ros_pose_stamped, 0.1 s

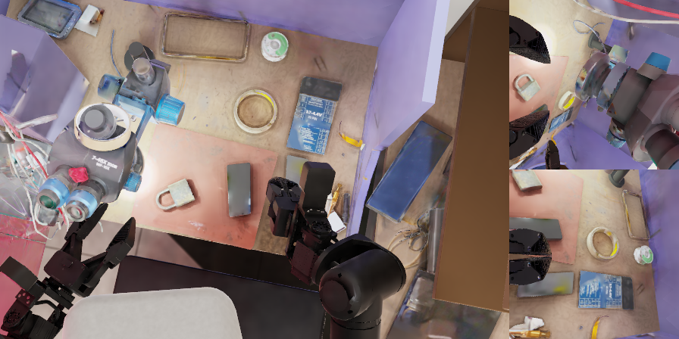R 376 -92 81, 53 29 -80, 14 -96 -25, 0. L 257 188 119, 91 -37 -20, -25 -85 46, 70. Camera 197 -81 1254, 16 3 -99, 19 -98 0
right_pose: {position: {x: 0.3763, y: -0.0921, z: 0.0815}, orientation: {x: -0.947, y: -0.033, z: -0.285, w: 0.142}}
right_gripper: {position: 0.0000}
left_pose: {position: {x: 0.2573, y: 0.1875, z: 0.1195}, orientation: {x: 0.773, y: 0.040, z: 0.575, w: 0.267}}
left_gripper: {position: 0.0697}

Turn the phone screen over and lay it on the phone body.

right_pose: {position: {x: 0.3800, y: -0.1011, z: 0.0720}, orientation: {x: -0.952, y: -0.034, z: -0.284, w: 0.109}}
right_gripper: {position: 0.0408}
left_pose: {position: {x: 0.2572, y: 0.1869, z: 0.1196}, orientation: {x: 0.772, y: 0.039, z: 0.575, w: 0.268}}
left_gripper: {position: 0.0699}
